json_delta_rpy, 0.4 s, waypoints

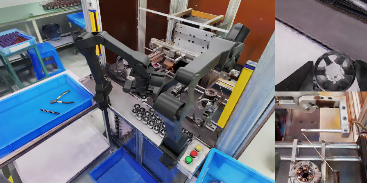R 355 -220 395, 76 2 -65, 2 -100 0, 86. L 151 67 196, 31 18 -93, 50 -87 0, 31. Camera -338 -377 785, 54 54 -65, 71 -71 0

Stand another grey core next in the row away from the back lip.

{"right": {"position": {"x": 0.0, "y": 0.0, "z": 0.1}, "rotation": {"roll": 0.0, "pitch": -0.1, "yaw": 0.0}}, "left": {"position": {"x": 2.6, "y": 145.7, "z": 1.2}, "rotation": {"roll": 0.1, "pitch": -0.2, "yaw": -16.7}, "grip": 0.00}}
